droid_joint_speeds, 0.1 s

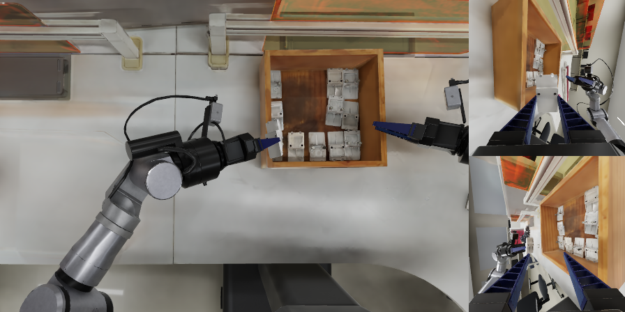R joints -28 -65 30 -95 -127 47 -86, 407 -131 229, 33 83 -44, 0 -47 -88, 71. L joints -19 65 -28 -106 118 40 74, 372 109 212, 31 -82 -47, 10 -47 88, 44. Camera 303 204 952, 5 -2 -100, 0 -100 2

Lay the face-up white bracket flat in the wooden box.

[0.24, 0.43, -0.22, 0.20, -0.33, 0.09, -0.45, 0.30, -0.16, -0.66, 0.08, 0.54, 0.37, 0.46, 0.65, 0.73]
